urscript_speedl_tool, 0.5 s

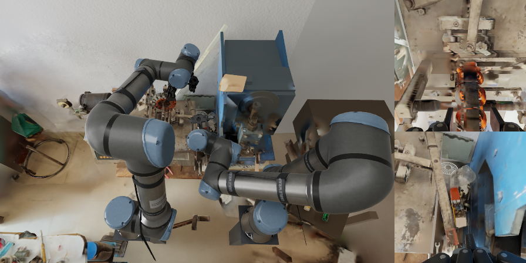R 25 907 530, 12 83 55, 98 -17 5, 0. L -168 843 725, -44 90 -1, 1 0 -100, 46. Camera 1244, -1 85 52, 100 2 0

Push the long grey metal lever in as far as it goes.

speedl(in_tool([0.003, -0.010, 0.124, 0.01, 0.00, -0.01]), a=5) # right
rq_move(255) # right
speedl(in_tool([0.002, 0.000, 0.001, 0.00, 0.00, 0.00]), a=5) # left
rq_move(238) # left
